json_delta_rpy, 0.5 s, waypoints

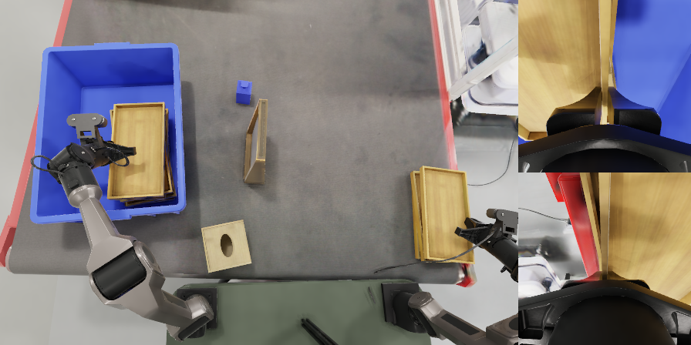R 238 -493 81, 54 -6 -84, 11 99 0, 5. L 423 535 127, 44 2 -90, -8 100 -1, 5. Camera 149 205 952, 25 -8 -96, 0 -100 8

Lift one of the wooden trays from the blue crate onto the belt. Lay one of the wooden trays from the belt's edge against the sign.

{"right": {"position": {"x": 37.1, "y": 50.3, "z": 29.0}, "rotation": {"roll": 0.5, "pitch": -1.2, "yaw": 0.7}, "grip": 0.00}, "left": {"position": {"x": 5.9, "y": -18.2, "z": 102.2}, "rotation": {"roll": 0.5, "pitch": -5.0, "yaw": 1.0}, "grip": 0.00}}
